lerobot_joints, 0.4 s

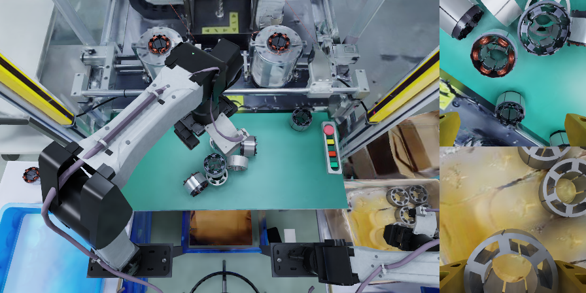R joints -89 128 52 -11 -20 -76, 65 -545 95, 35 -5 -93, -20 -98 -2, 60. L joints -34 108 97 -78 0 104, 301 30 360, 2 -1 -100, -68 74 -2, 85. Camera 45 -3 944, 34 1 -94, -1 -100 -1
{"right_j1.pos": -89.2, "right_j2.pos": 127.8, "right_j3.pos": 52.1, "right_j4.pos": -10.8, "right_j5.pos": -20.0, "right_j6.pos": -76.4, "right_grip.pos": 64, "left_j1.pos": -34.0, "left_j2.pos": 108.4, "left_j3.pos": 97.1, "left_j4.pos": -77.6, "left_j5.pos": 0.3, "left_j6.pos": 103.8, "left_grip.pos": 90}

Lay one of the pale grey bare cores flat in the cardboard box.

{"right_j1.pos": -90.1, "right_j2.pos": 132.8, "right_j3.pos": 56.2, "right_j4.pos": -8.4, "right_j5.pos": -22.0, "right_j6.pos": -76.3, "right_grip.pos": 21, "left_j1.pos": -37.3, "left_j2.pos": 112.4, "left_j3.pos": 103.0, "left_j4.pos": -79.6, "left_j5.pos": 0.4, "left_j6.pos": 110.4, "left_grip.pos": 91}
